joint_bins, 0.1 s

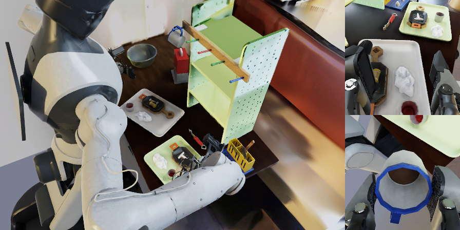R joints -24 19 17 -115 31 -30 73, 223 -357 241, -6 59 -80, 47 -70 -54, 58. L joints 135 -20 -94 -108 68 -37 48, 232 226 204, 36 -93 -9, -93 -37 8, 60. Camera -40 -735 1077, 31 57 -76, 88 -47 0

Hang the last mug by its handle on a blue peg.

118 129 138 129 138 134 130 37 129 130 129 131 133 130 126 127
